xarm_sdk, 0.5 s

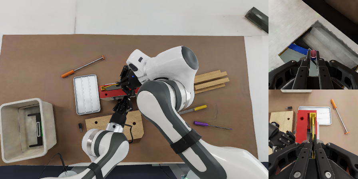R 557 67 265, -7 60 -79, 99 15 2, 4. L 514 35 141, 87 -30 -40, -8 70 -71, 15. Camera 451 16 885, 13 -3 -99, -1 -100 3
right.set_servo_cartesian([557.5, 66.6, 264.8, 178.4, -37.3, 99.8])
right.set_gripper_position(40)
left.set_servo_cartesian([514.3, 35.2, 140.5, -119.2, 35.8, -127.0])
left.set_gripper_position(148)

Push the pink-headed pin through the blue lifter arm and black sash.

right.set_servo_cartesian([558.2, 66.8, 264.7, 178.3, -37.4, 99.8])
right.set_gripper_position(1)
left.set_servo_cartesian([520.8, 35.8, 139.3, -119.2, 35.8, -126.8])
left.set_gripper_position(0)
